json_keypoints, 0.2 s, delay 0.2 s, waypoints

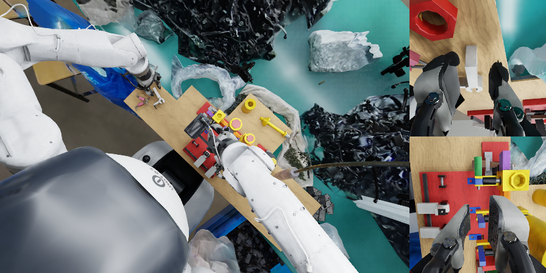R 313 -3 279, 11 53 -84, 99 -1 12, 17. L 301 318 71, -5 -24 -97, 96 -27 2, 27. Camera 241 -31 985, 6 6 -100, 69 -73 0
{"right": {"points": [299.5, -66.5, 379.3, 294.4, -2.5, 276.2, 331.3, -3.0, 280.8]}, "left": {"points": [306.8, 346.4, 187.2, 323.4, 311.5, 71.2, 278.0, 324.0, 70.4]}}

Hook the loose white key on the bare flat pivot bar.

{"right": {"points": [298.2, -66.5, 379.3, 293.5, -2.6, 276.2, 330.5, -3.3, 280.8]}, "left": {"points": [304.7, 344.8, 174.8, 320.6, 310.2, 58.6, 274.7, 322.9, 58.3]}}
